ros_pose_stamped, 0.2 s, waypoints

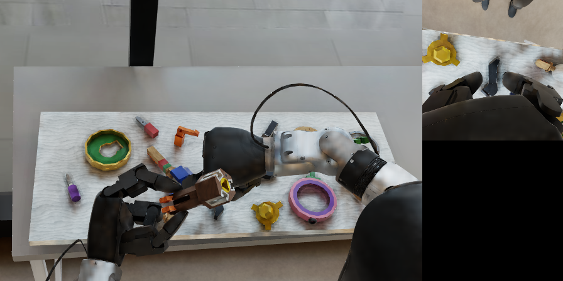R 301 57 85, 1 -4 -100, -16 99 -4, 27, tips -20 82 123, -19 117 116, -53 60 56. L 218 131 203, 11 -94 32, 90 23 36, 23, tips 2 68 127, 2 98 131, 42 40 58. Camera -135 202 780, 61 -16 -78, -8 -99 14
right_pose: {position: {x: 0.3014, y: 0.0568, z: 0.0854}, orientation: {x: -0.082, y: 0.996, z: -0.018, w: 0.002}}
right_gripper: {position: 0.0272}
right_thumb: {thumb_x: -0.0201, thumb_y: 0.0819, thumb_z: 0.1235}
right_index: {index_x: -0.0187, index_y: 0.1165, index_z: 0.1157}
right_middle: {middle_x: -0.0533, middle_y: 0.0599, middle_z: 0.0564}
left_pose: {position: {x: 0.2179, y: 0.1306, z: 0.2030}, orientation: {x: 0.466, y: 0.354, z: -0.410, w: 0.700}}
left_gripper: {position: 0.0229}
left_thumb: {thumb_x: 0.0019, thumb_y: 0.0675, thumb_z: 0.1268}
left_index: {index_x: 0.0016, index_y: 0.0977, index_z: 0.1305}
left_middle: {middle_x: 0.0423, middle_y: 0.0404, middle_z: 0.0584}

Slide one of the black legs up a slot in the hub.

right_pose: {position: {x: 0.3025, y: 0.0538, z: 0.0716}, orientation: {x: -0.075, y: 0.997, z: -0.021, w: -0.002}}
right_gripper: {position: 0.0233}
right_thumb: {thumb_x: -0.0203, thumb_y: 0.0812, thumb_z: 0.1237}
right_index: {index_x: -0.0188, index_y: 0.1168, index_z: 0.1158}
left_pose: {position: {x: 0.2179, y: 0.1305, z: 0.2032}, orientation: {x: 0.466, y: 0.354, z: -0.410, w: 0.700}}
left_gripper: {position: 0.0000}
left_index: {index_x: 0.0017, index_y: 0.0978, index_z: 0.1306}
